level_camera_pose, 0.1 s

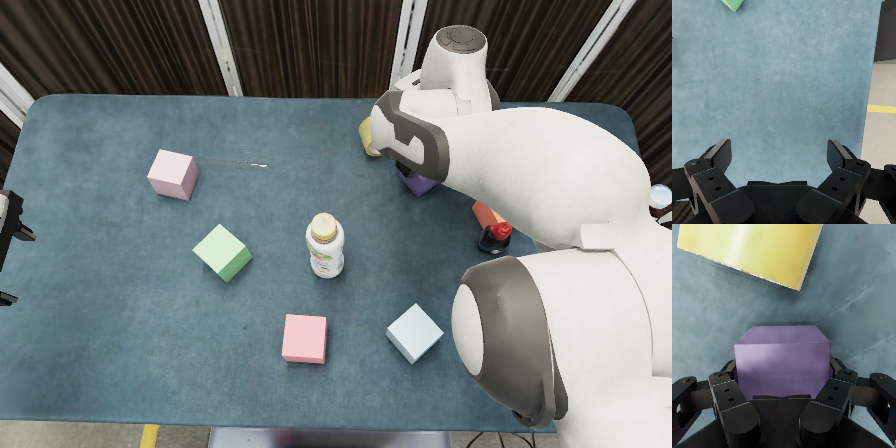R 175 818 475, 0 100 -3, 81 1 59, 67. L -452 624 192, -1 100 -1, -2 -1 -100, 85. Camera 869, 0 92 38, 100 0 0
R544704369500600497581501559067 L387656298499600499498499400085

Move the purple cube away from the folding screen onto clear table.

R542698366500600500586500552027 L387656298500600499498499400085
